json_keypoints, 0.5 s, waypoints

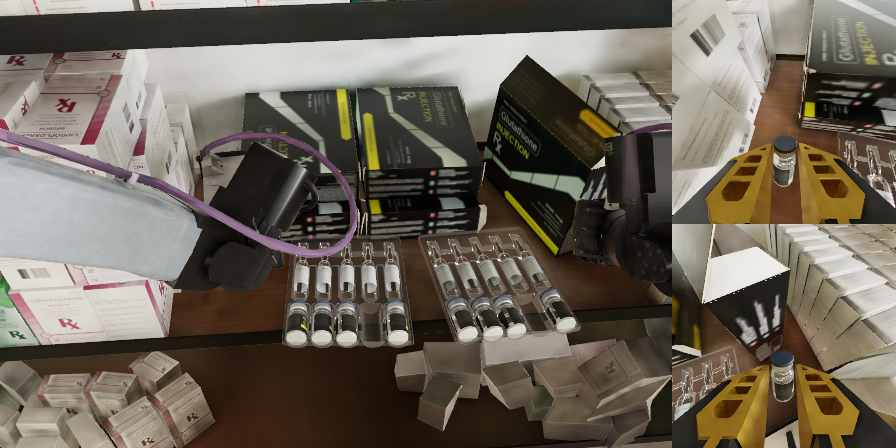R 352 -351 98, 72 -34 -61, -37 -93 8, 21. L 394 96 78, 77 17 -61, 17 -98 -6, 20. Camera -86 6 569, 70 -6 -71, -8 -100 0
{"right": {"points": [265.4, -310.6, 170.7, 359.1, -332.0, 95.9, 343.9, -370.4, 99.3]}, "left": {"points": [301.5, 75.0, 151.7, 397.7, 75.8, 77.2, 390.8, 115.6, 79.8]}}

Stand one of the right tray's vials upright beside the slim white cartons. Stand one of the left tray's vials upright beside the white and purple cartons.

{"right": {"points": [276.5, -329.8, 123.6, 381.5, -381.8, 93.5, 364.4, -407.4, 93.6]}, "left": {"points": [317.1, 78.9, 116.5, 432.2, 100.7, 86.8, 423.2, 128.8, 87.4]}}
